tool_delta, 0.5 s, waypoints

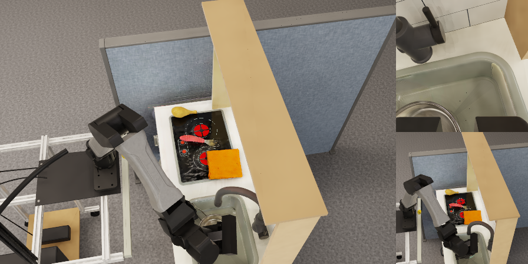R 42 1051 373, 65 75 12, -1 17 -99, 4. Camera 1124, 0 81 59, 100 1 0

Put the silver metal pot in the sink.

R520507498497503498496
